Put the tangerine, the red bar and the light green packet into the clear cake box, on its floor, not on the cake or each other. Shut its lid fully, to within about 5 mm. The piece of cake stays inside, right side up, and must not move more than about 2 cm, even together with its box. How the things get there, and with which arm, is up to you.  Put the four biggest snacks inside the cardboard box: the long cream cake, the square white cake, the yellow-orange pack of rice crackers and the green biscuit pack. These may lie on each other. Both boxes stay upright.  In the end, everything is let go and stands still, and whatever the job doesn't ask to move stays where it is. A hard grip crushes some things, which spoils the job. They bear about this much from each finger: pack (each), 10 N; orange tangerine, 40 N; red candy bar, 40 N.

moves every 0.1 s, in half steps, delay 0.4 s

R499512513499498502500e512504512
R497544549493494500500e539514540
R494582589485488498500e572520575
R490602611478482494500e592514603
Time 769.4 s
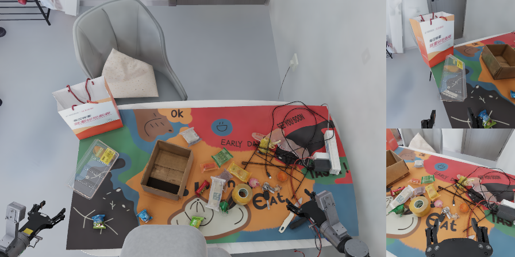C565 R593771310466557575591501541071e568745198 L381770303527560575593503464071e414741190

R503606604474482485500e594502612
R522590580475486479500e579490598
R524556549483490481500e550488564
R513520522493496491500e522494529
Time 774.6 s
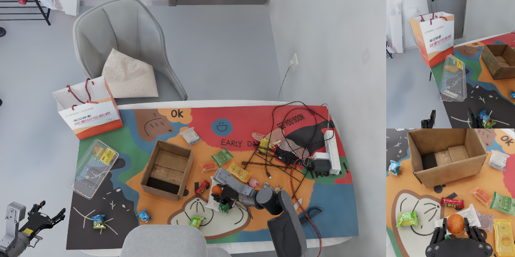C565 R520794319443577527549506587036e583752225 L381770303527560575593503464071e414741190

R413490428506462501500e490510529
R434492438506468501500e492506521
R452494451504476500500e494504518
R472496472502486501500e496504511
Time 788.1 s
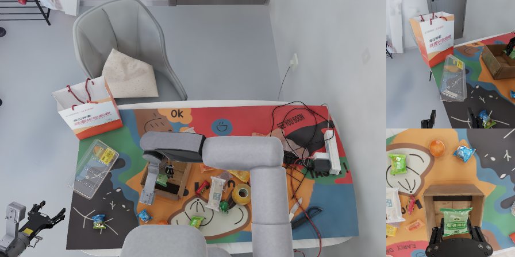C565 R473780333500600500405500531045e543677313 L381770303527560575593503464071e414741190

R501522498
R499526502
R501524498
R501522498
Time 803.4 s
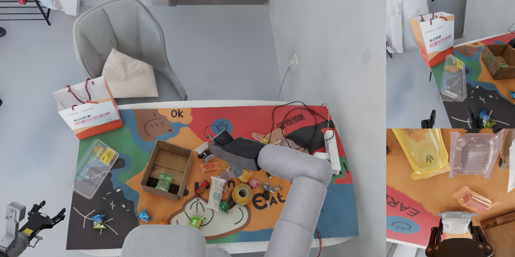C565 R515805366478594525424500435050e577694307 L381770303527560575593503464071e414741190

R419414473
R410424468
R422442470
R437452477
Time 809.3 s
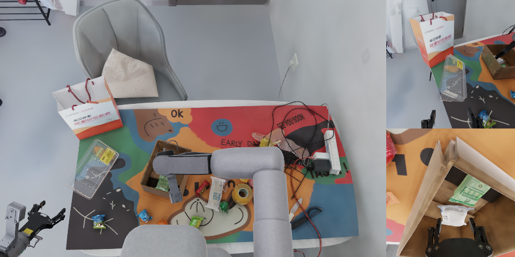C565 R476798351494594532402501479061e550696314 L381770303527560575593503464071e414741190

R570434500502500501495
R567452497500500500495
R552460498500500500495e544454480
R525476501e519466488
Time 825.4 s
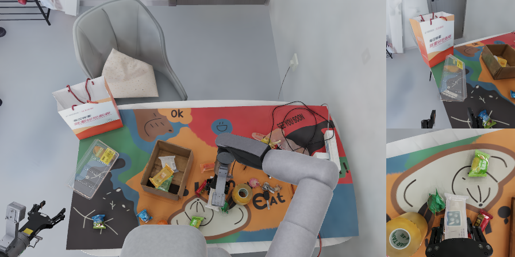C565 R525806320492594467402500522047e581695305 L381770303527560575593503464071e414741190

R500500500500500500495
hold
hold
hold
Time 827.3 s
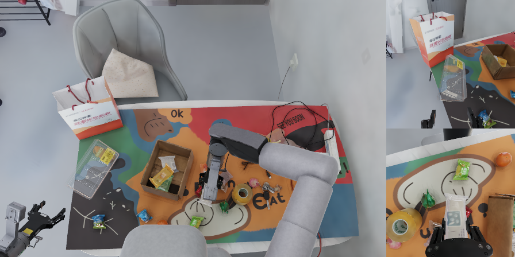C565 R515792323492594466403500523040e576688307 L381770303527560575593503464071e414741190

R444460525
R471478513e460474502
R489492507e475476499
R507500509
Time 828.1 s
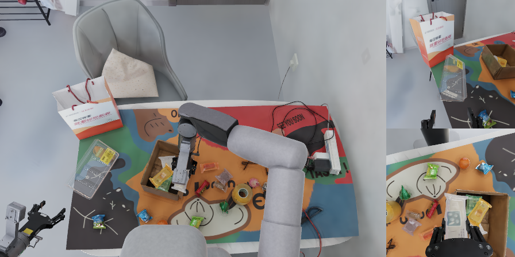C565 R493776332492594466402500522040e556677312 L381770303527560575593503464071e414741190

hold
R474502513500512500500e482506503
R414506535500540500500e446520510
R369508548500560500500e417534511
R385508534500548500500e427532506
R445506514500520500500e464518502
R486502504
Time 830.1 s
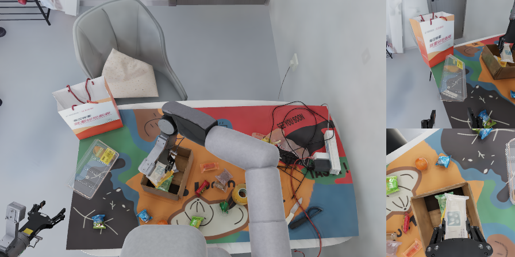C565 R472783340482594471416500554040e541686314 L381770303527560575593503464071e414741190

R502528501
R501524498
R501522498
R500526500
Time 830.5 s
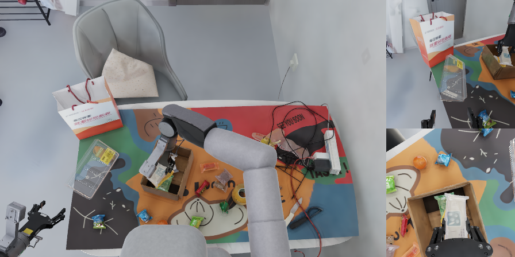C565 R472787340482594471416500554040e540688314 L381770303527560575593503464071e414741190

R502522501
R501512498498500499514
R500504500500500500511e504512500
R501502498500500500507
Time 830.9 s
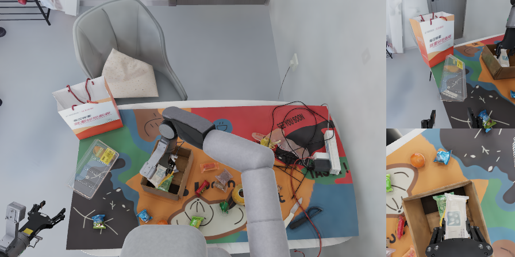C565 R472792340482594471416500554040e539691314 L381770303527560575593503464071e414741190

hold
hold
hold
R500468500
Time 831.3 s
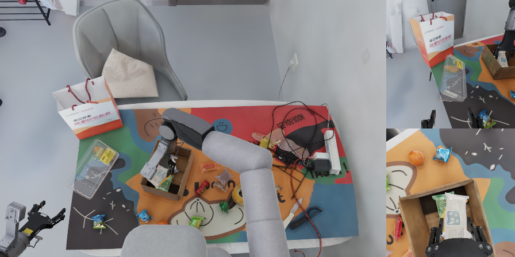C565 R472793340482594471416500554051e539693314 L381770303527560575593503464071e414741190

R500438500
R513412505502500501520
R531404502502500501520
R559414502502500501513
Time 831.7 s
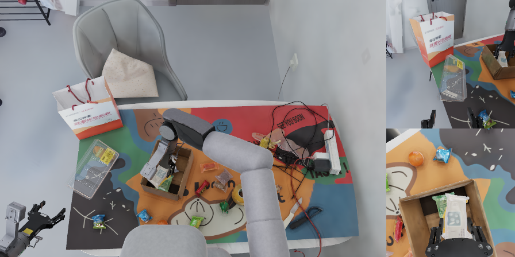C565 R472793340482594470416501554051e540692314 L381770303527560575593503464071e414741190

R580428498
R593436497e574430477
R593438497e569430469
R593438499
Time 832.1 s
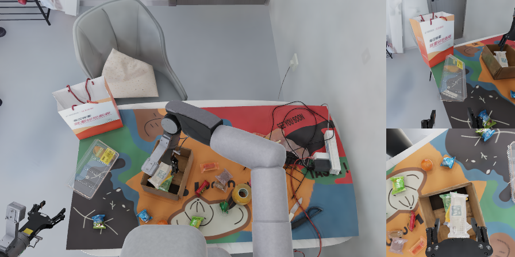C565 R476777339482594470416501554069e547682314 L381770303527560575593503464071e414741190

R593436497
R591436496
R590438497
R590438497e559462451
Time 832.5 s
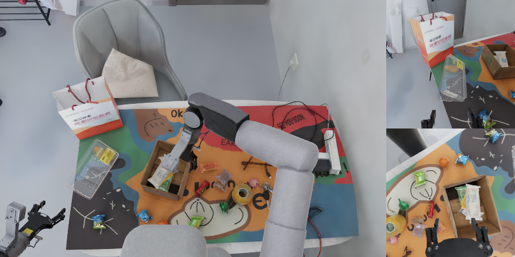C565 R494765337482594470416501554070e561670309 L381770303527560575593503464071e414741190

R591438496e556464449
R590438497
R586440495
R571450498
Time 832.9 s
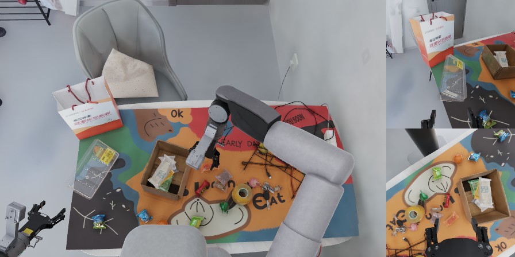C565 R512753336482594470415501553070e575663301 L381770303527560575593503464071e414741190

R560458501
R533478503
R512492503
hold
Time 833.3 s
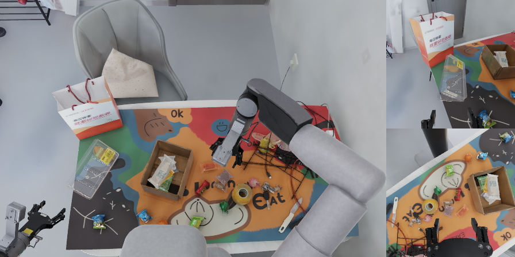C565 R528741334481593469416500554070e583655292 L381770303527560575593503464071e414741190

hold
hold
L500500507502504501500e492502505
L504502528504512505500e471504518
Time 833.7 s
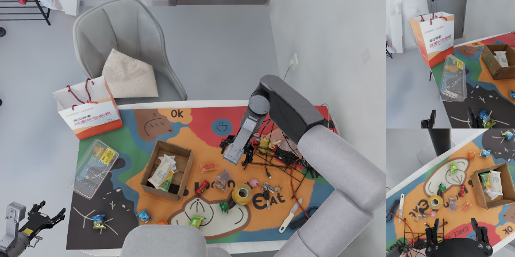C565 R534738334481594471416500554070e582649287 L381770303527560575593503464071e414741191

L508502558508524510500e444506536
L509502580512536514500e420504557
L506502592513544522500e402496575
L501504596510548527500e395484587
L492500593508548530500e393470595
L479498583507546535500e400454594
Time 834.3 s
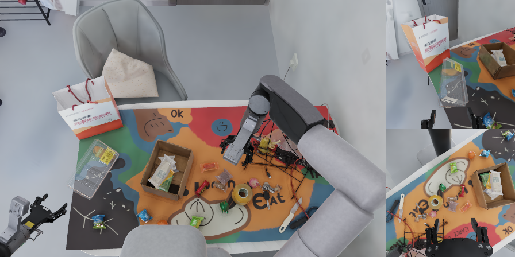C565 R534738334481594471416500554070e582649287 L383771311533559574588509454071e407741195

L464494569504542537500e413442588
L450490554501536538500e425436579
L443484541501528533500e444438564
L449484528501518526500e461448547
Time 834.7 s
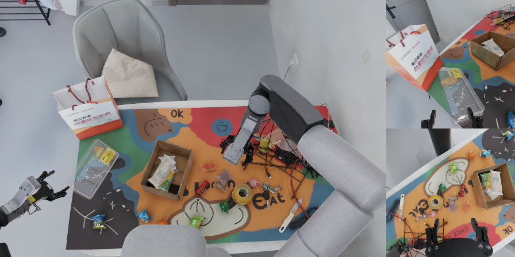C565 R534738334482594471416500554070e582649287 L382771331546562564560531427071e385736213

L464488514499510518500e478466526
L483494506498504508500e490486513
L495498501
L500500500
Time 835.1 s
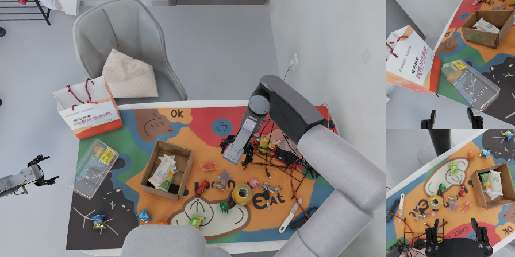C565 R534738334482594471416500554070e582649287 L373769339544570556538542418071e374726225

hold
hold
L499504502502502501500e501502503
L503514506502506501500e503508511
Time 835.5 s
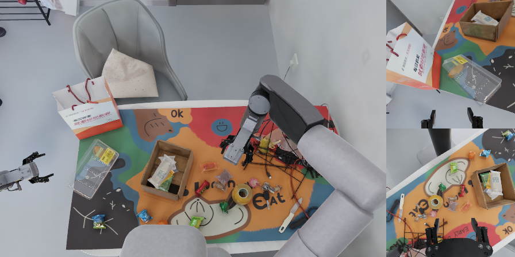C565 R534738334482594471416500554070e582649287 L370768340542573554533544416071e371723228

L508528514504510500500e505516524
L515538523506516501500e506520536
L522546529506522501500e508522549
L530548536508528502500e508520561
L535550539509532505500e510518569
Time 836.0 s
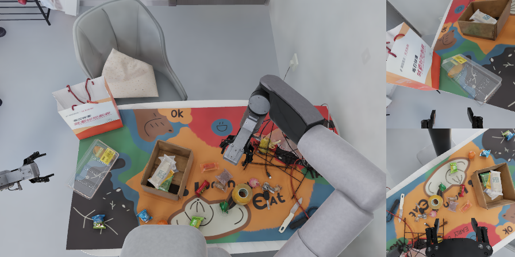C565 R534738334482594471416500554070e582649287 L370770341542573554530545416071e372724230

L538546538507534509500e510512573
L538540538507536511500e511504576
L534530536507538511500e511496576
L527520532506536513500e510490573
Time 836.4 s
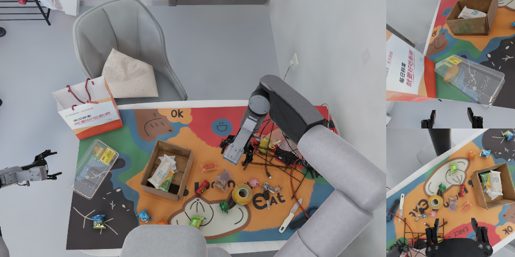C565 R534738334482594471416500554070e582649287 L375780346550572549513549414071e373727240

L516512528505532515500e511484564
L508506521504528514500e508482553
L504502516503520511500e506484541
L500498512503512506500e505490524
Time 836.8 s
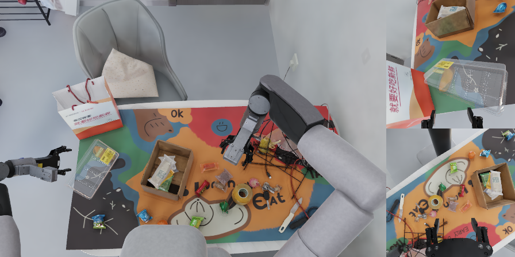C565 R534738334482594471416500554070e582649287 L382788352555574538486553416071e375728254

L501498505e503496511
hold
hold
hold
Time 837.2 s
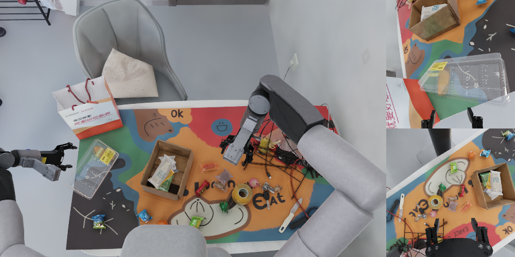C565 R534738334482594471416500554070e582649287 L383789355554578530467553422071e377725264

hold
L509506508500500500460
L517512515500500500460
L517510515500500500460
L515510514500500500460e498488511
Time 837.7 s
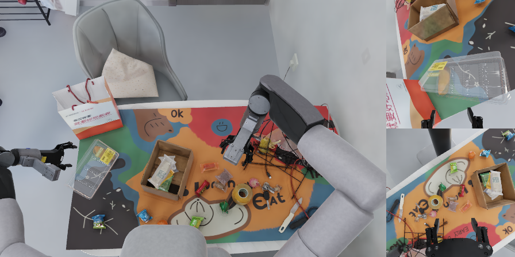C565 R534738334482594471416500554070e582649287 L383789356554579530466553422071e377725265

L517512515500500500472e499484513
L508512507497500501488
L507510511
L516512516
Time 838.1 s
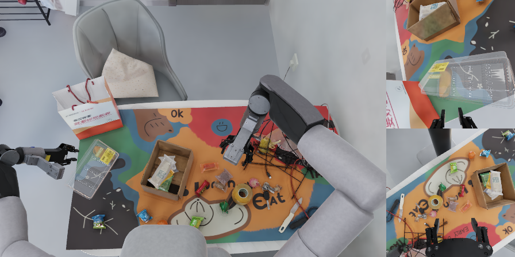C565 R534738334482594471416500554070e582649287 L386791358555578530465553423021e378725266

L515510514
L516510512e500494507
L518512513e499492509
L511510509
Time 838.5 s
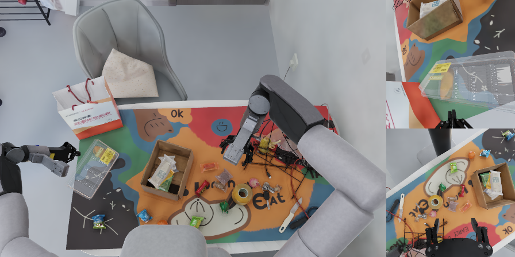C565 R534738334482594471416500554070e582649287 L389794360554579529465553422000e379724269

L514502504
L523500500
L521500496
L517488491
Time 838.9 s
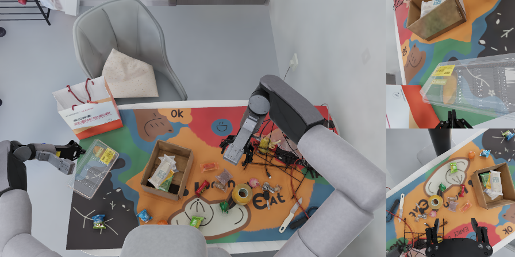C565 R534738334482594471416500554070e582649287 L393796363555579529465553422000e379724271

L519474488
L522466483
L523466481
L526468480
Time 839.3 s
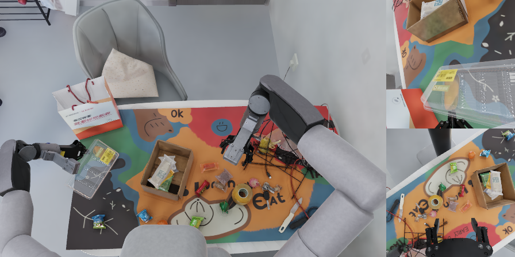C565 R534738334482594471416500554070e582649287 L397796363555579529465553422000e379724269

L528472480
L527478481e481476477
L524484484e483476481
L521486484
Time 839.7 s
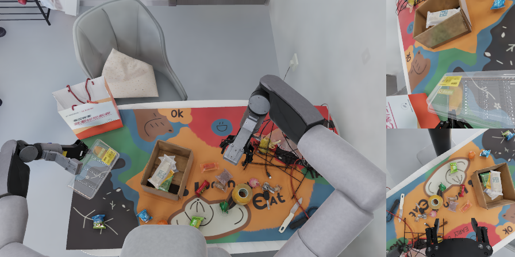C565 R534738334482594471416500554070e582649287 L402788360555578530466553422000e374721263

L514488492
L515492490
L519494488
L525492485
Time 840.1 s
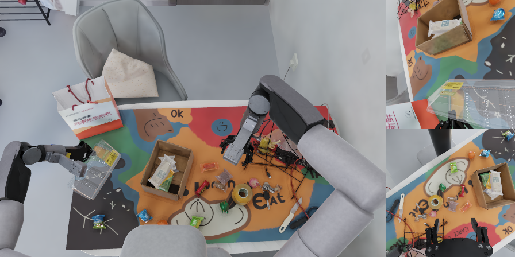C565 R534738334482594471416500554070e582649287 L407785357555579529466553422000e372718260

L516494489
L517496491
L521496489
L527494486
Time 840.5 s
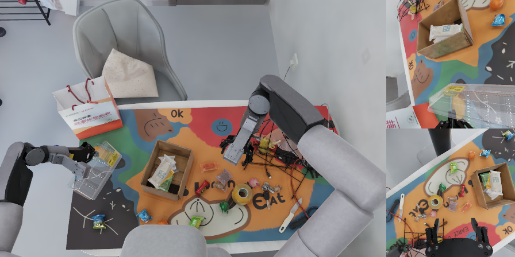C565 R534738334482594471416500554070e582649287 L410783355554579529465553422000e371716258

L496472500
L465450516
L476418516508512507540
L510400506511524513540
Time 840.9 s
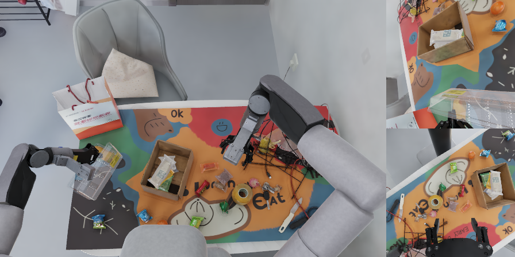C565 R534738334482594471416500554070e582649287 L414783353554579529465553422000e370715256

L559406498511530513535
L584420499512530512516
L599430493510530511505e506482536
L599432493510530511500e510476543
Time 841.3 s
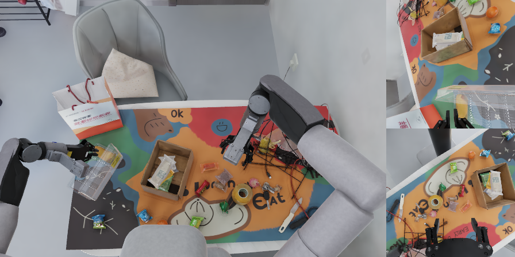C565 R534738334482594471416500554070e582649287 L412772354554580526459552425018e369713257

L596432494511530513500
L596432494511530513500
L582442495508524510500
L565454496506518506500
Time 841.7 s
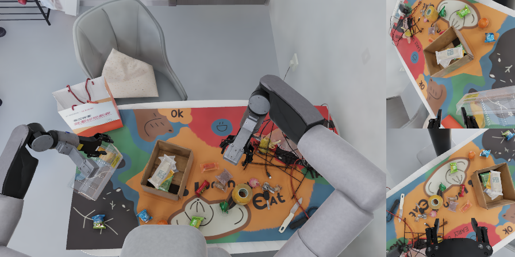C565 R534738334482594471416500554070e582649287 L430756353551584520438552441043e371710264

L532476498504510505500
L510490499
hold
hold
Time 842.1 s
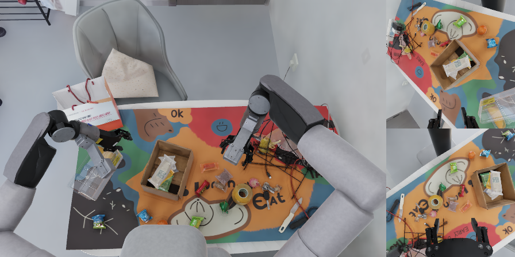C565 R534738334482594471416500554070e582649287 L446745352548586516426550455043e374706273

hold
L510504499499502502500e503498506
L537518501501508503500e513500522
L575536503502518504500e528504542
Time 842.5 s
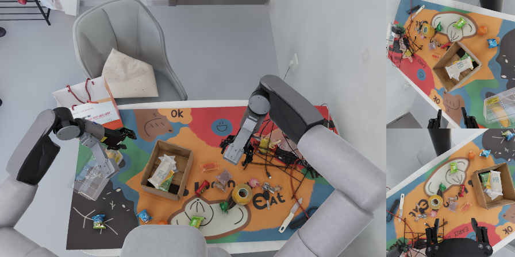C565 R534738334482594471416500554070e582649287 L448744352548586516425550457043e375704275

L611554496503528506500e546504564
L636568485506536510500e564500577
L653580472508544514500e577496585
L658588456510552518500e594488588
L653594442515558523500e606478584
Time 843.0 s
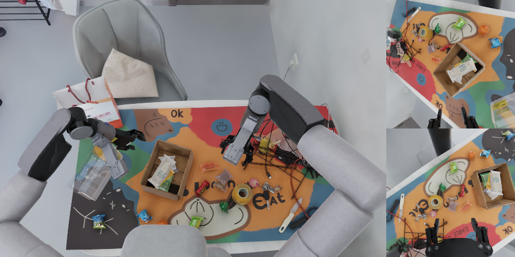C565 R534738334482594471416500554070e582649287 L458749352546588514420548464043e379704281

L634596430518560525500e614470574
L609598425519562527500e618464563
L580596431522562529500e619462550
L553588441522558529500e614460535
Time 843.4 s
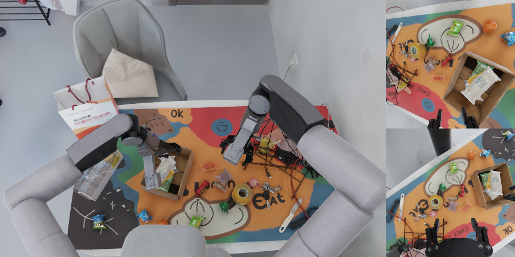C565 R534738334482594471416500554070e582649287 L488765346540591507409540495043e395703297

L530576453519552527500e602464523
L512562468518544525500e585468513
L502544480515532518500e566476506
L499526490507518511500e540484503
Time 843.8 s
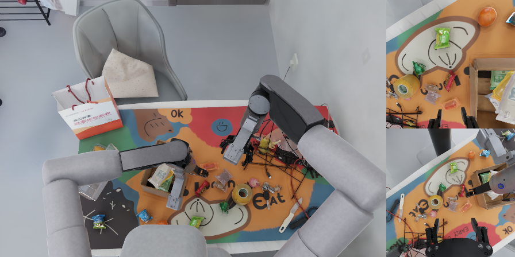C565 R534738334482594471416500554070e582649287 L508785332525597507410520539043e417697309

L500510500504506505500e516494500
hold
hold
hold
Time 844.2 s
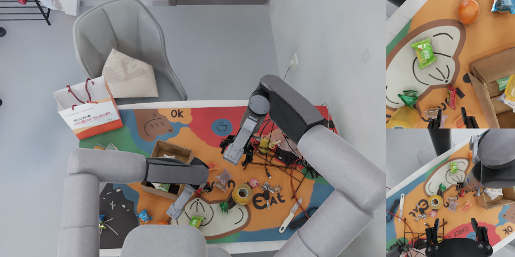C565 R534738334482594471416500554070e582649287 L511796326512598512424502565043e433691312

hold
L502512501
L501524503500502500500
L500520500
L499522497e494536499
L501526498e492544498
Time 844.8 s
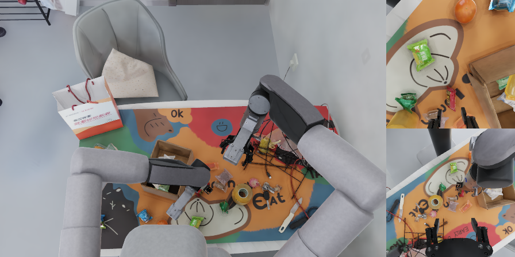C565 R534738334482594471416500554070e582649287 L511797326512598513424500565043e434691312

L500522496
L501520498
L501526503
L501522498e496532495
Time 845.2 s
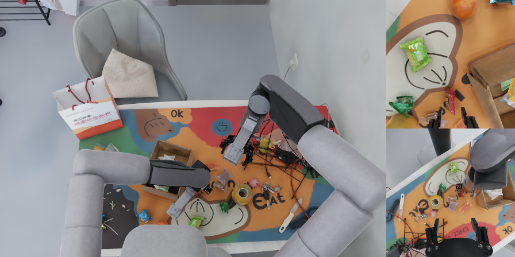C565 R534738334482594471416500554070e582649287 L511801327512598514425500566043e435695312

L501522498497500501494e494538494
L502526497497498498494
L500520500498498499488
L499508497498500499488
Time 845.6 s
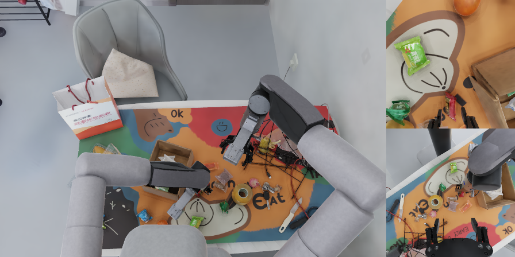C565 R534738334482594471416500554070e582649287 L512805327512598514425500566043e435700311

L498502499500500500488
L499502497499500502488
L499502497499500502488
L499502497498500499488e497508498
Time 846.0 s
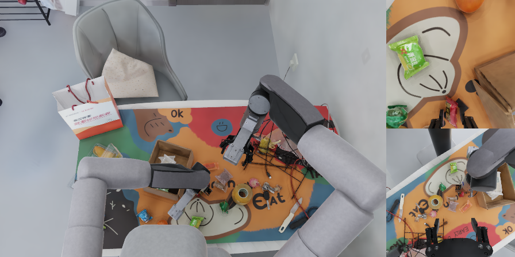C565 R534738334482594471416500554070e582649287 L512808327512598513425501566033e434705310

L498502499498500499489e494508499
L498500499500500500491
L500500500500500500494
L500500500500500500494
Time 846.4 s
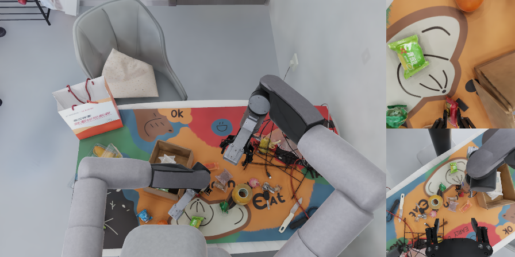C565 R534738334482594471416500554070e582649287 L512809327512598513425501566019e435705310

L497466501500500500504
L495432501
L475404511
L455396517
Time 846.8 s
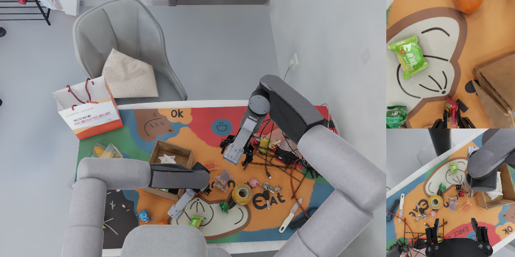C565 R534738334482594471416500554070e582649287 L512809327512598513425501566018e434705310

L443394522e428438492
L443394522e429440486
L442396519
L442396519
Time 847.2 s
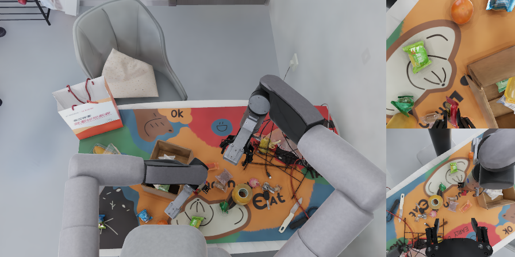C565 R534738334482594471416500554070e582649287 L508796327512599512425501566018e428698311

L452412518
L462430517
L481462509
L494484506
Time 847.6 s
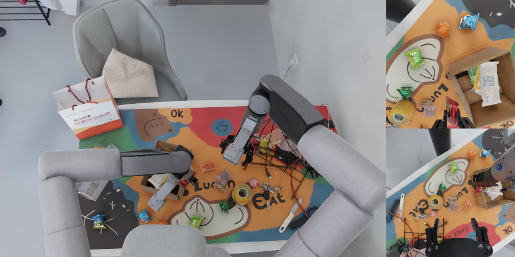C565 R534738334482594471416500554070e582649287 L497776330512599511425502566018e415686308

hold
hold
hold
L491500511500494500500e495498497
